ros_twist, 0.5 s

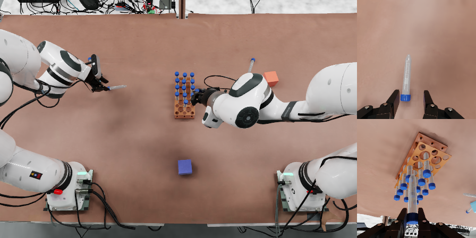R 334 -57 222, 59 34 -73, -47 88 3, 20. L 457 404 69, 6 -40 -91, -98 -20 3, 41. Camera -91 18 1045, 35 1 -94, 0 -100 -1

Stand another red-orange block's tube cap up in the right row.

right_twist: {linear: {x: -0.002, y: 0.001, z: -0.001}, angular: {x: 0.01, y: 0.00, z: 0.00}}
right_gripper: {position: 0.000}
left_twist: {linear: {x: 0.000, y: 0.001, z: 0.000}, angular: {x: 0.00, y: -0.01, z: -0.01}}
left_gripper: {position: 0.042}
